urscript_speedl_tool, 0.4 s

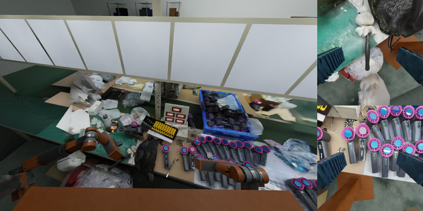R 268 660 251, 4 88 47, 100 0 -9, 88. L -256 687 324, 16 98 13, 65 0 -76, 88. Base. Camera 821, 0 66 75, 100 0 0

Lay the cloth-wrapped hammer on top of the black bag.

speedl(in_tool([0.000, 0.000, 0.000, 0.00, 0.00, 0.00]), a=5) # right
rq_move(0) # right
speedl(in_tool([0.000, 0.000, 0.000, 0.00, 0.00, 0.00]), a=5) # left
rq_move(0) # left
set_base([0.017, -0.004, 0.003])
